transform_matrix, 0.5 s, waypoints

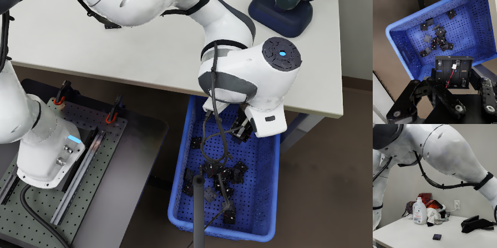R 166 -550 115, 0 0 -100, 97 -26 0, 63. Camera -152 -481 831, 37 12 -92, 30 -95 0
matrix: 0.261 0.965 -0.003 0.166 0.965 -0.261 -0.001 -0.550 -0.002 -0.002 -1.000 0.115; gripper: 0.063

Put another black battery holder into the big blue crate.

matrix: 0.254 0.967 -0.001 0.165 0.967 -0.254 0.000 -0.554 0.000 -0.001 -1.000 0.112; gripper: 0.023
